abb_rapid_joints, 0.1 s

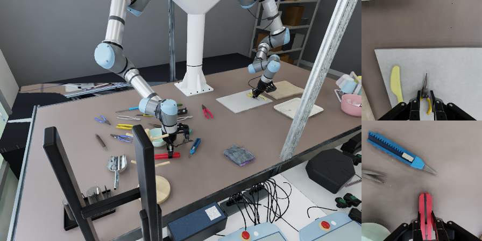R joints 65 -57 51 -62 129 -37, 696 -550 16, 0 0 -100, 94 -34 0, 26. L joints -42 -112 -92 -89 -134 -49, 406 336 26, -34 0 -94, -1 -100 0, 25. Camera 1445 -870 789, -74 38 -56, 45 89 0
T_ROB_R: MoveAbsJ [64.9,-57.1,50.5,-62.0,129.1,-36.9], vmax, fine, tool0;
T_ROB_R: g_MoveTo 26.4;
T_ROB_L: MoveAbsJ [-42.2,-111.6,-91.9,-89.3,-134.1,-48.9], vmax, fine, tool0;
T_ROB_L: g_MoveTo 24.8;

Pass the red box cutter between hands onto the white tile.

T_ROB_R: MoveAbsJ [65.5,-57.8,53.4,-64.8,129.4,-37.6], vmax, fine, tool0;
T_ROB_R: g_MoveTo 0.3;
T_ROB_L: MoveAbsJ [-42.9,-111.3,-94.0,-86.7,-134.4,-48.0], vmax, fine, tool0;
T_ROB_L: g_MoveTo 25.0;
